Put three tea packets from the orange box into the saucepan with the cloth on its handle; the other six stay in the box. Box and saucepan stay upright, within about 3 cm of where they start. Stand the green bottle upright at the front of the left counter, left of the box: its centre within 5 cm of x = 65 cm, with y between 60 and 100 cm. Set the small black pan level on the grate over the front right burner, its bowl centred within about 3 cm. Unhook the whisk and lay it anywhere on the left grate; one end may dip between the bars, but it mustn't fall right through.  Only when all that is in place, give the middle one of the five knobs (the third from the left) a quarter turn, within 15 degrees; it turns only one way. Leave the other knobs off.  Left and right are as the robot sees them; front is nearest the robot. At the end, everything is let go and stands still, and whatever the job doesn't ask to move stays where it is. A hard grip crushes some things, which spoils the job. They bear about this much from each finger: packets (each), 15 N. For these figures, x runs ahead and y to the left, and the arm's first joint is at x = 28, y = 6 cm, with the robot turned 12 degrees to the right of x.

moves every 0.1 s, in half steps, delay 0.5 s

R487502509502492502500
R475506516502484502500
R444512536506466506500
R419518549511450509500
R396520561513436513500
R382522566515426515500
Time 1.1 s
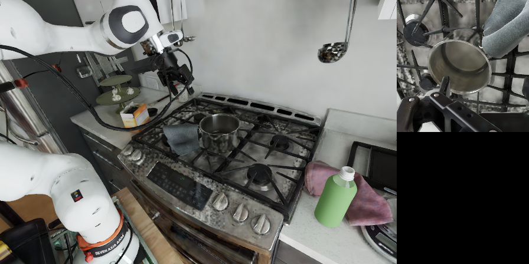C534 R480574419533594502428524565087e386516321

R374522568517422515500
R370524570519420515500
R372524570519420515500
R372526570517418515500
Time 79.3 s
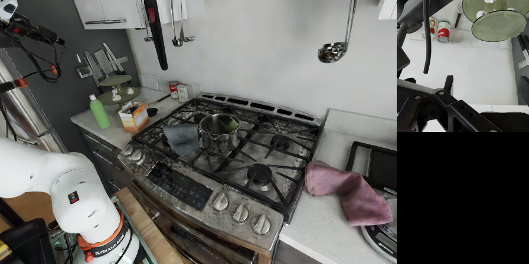C534 R352520478542557571414500551080e368523328

R688446532535508490500
R681456537532504494500
R671464537530502494500
R644478533526502496500
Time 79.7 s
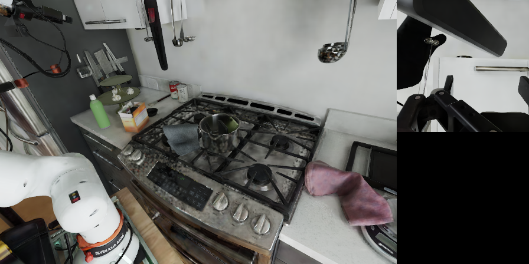C534 R371504478553539575419500558080e365527323

R622488532522500499500
R592498528516500501500
R570504526510498501500
R547512519506498502500
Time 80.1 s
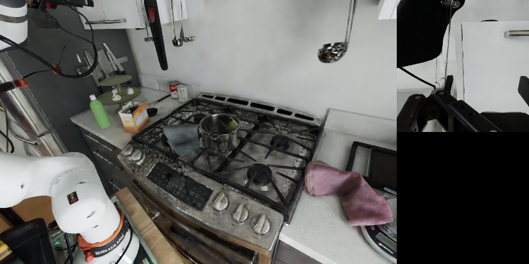C534 R396493482557522579420494560080e365527323

R531516516
R525520512
R521520511
R523522511
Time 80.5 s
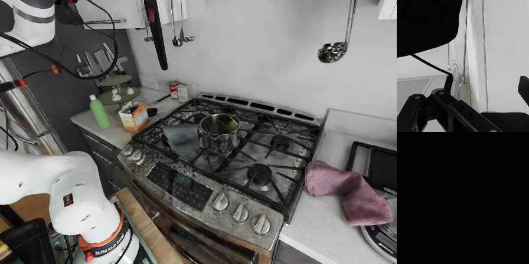C534 R413487486559512580421489560080e365526327

R523522511
R521520511
R515514509
R506508506
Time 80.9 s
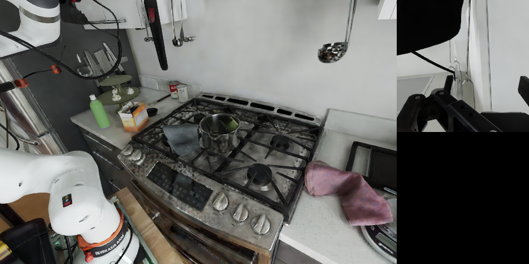C534 R414486486558511580420489559080e365525328

hold
R494500498
R492498497
R494498496
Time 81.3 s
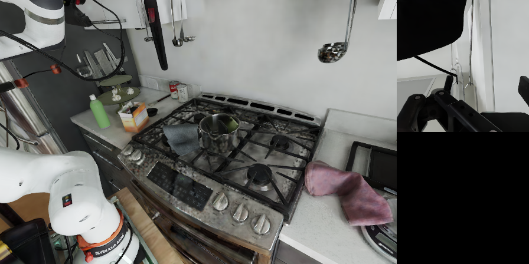C534 R417488487558511580420488559080e366525328

hold
hold
R504502498
hold
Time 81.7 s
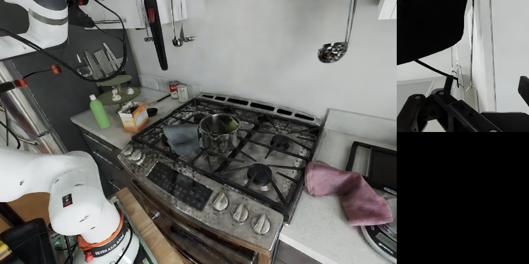C534 R418489488558511581420487559080e367524329

hold
R515504513498502500460
R526506528500502500460
R552508559500502500460
R570510588500500500460
R575506605502498500465
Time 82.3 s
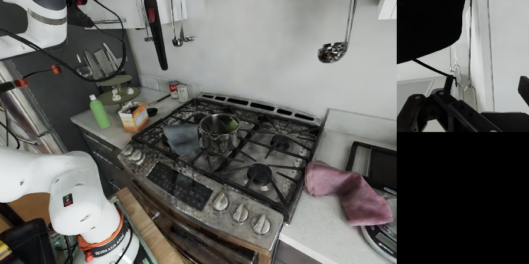C534 R417489488557511581420487558080e367524329

R573500612502496500474
R558492598504496502484
R544486585504496502493
R533482574504496502500
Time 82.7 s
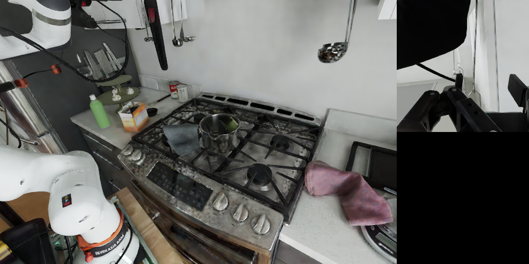C534 R421491490559512580421488560054e368523332

R526482568504496500500
R522484561504496500500
R522484555506496500500
R513484541506494500500
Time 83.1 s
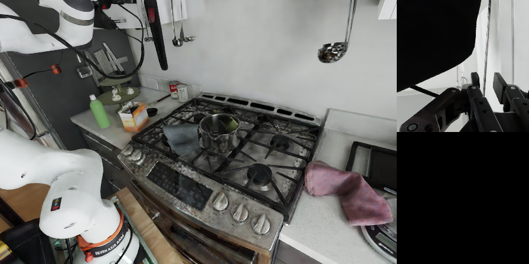C534 R434495504560513579421489561023e374520345

R504484528504494500500
R497484520504496500500
R493484514
R495486514504496500476
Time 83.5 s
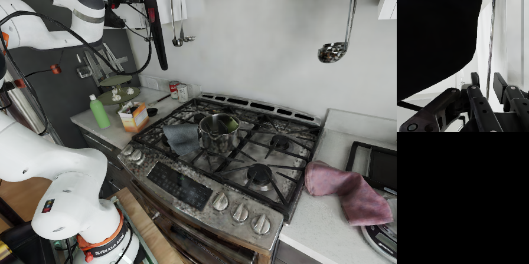C534 R438495512560513579421489561023e378519352

R497488514504498500476
R499490512502498500479
R501492510502498500488
R500496506500498500493
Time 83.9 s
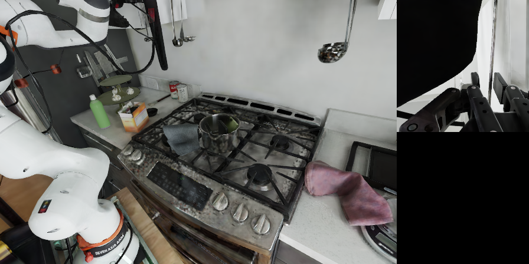C534 R440495513559512580421488560023e380519355

R500496502500498500494
R500492500500500500494
R502486498
R504484496502500502494
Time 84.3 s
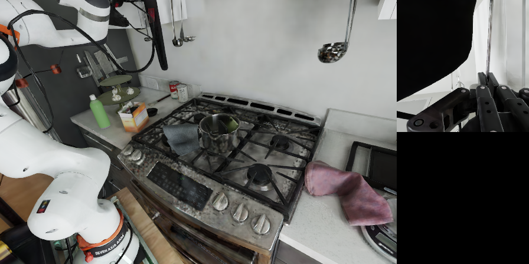C534 R439493515558511580420488559006e381519356

R508482494502500504494
R511484489504500508494
R513484485505502510494
R515486481507502512494
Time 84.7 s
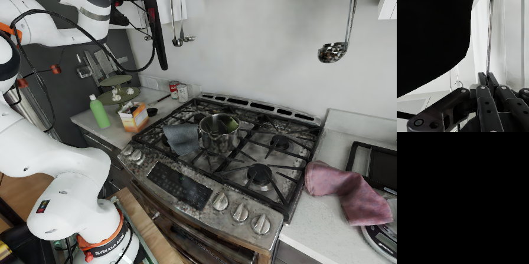C534 R439492516558511581420487559006e382519356

R517486477509502511494
R514486475509502511494
R514488473507502510494
R495490458506502508494
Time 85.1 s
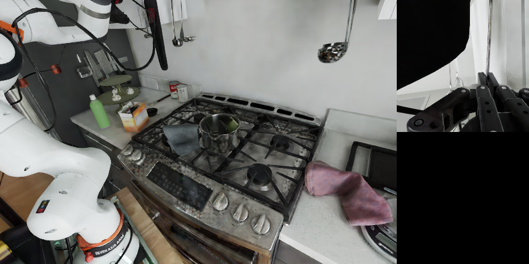C534 R440490516557511582420485558006e383519356

R474502446502500506494
R449514427
R436518408
R442518409
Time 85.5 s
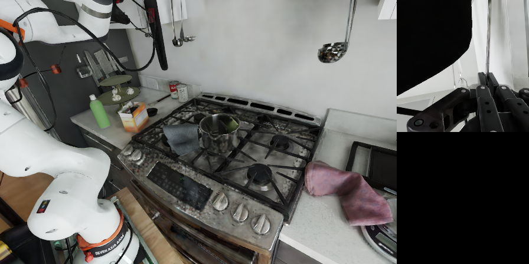C534 R442489514557510582421479558006e384518355

R454516415
R478514433498506500494
R497514450498506500494
R508512463498506500494
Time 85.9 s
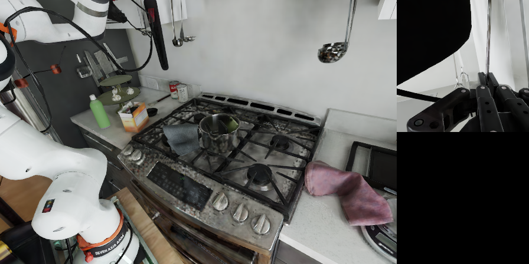C534 R437488509555510583421476556006e381518349

R512512469
R510510473
R508506473
R503504478
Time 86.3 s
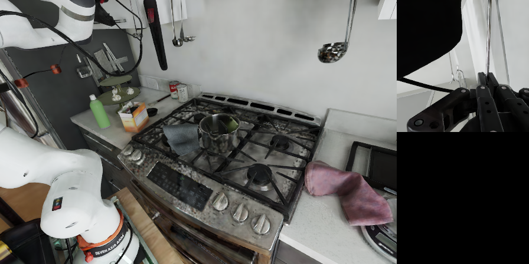C534 R430488502555510583420476556006e376519343

R499504484
R497504490
R500504496
hold
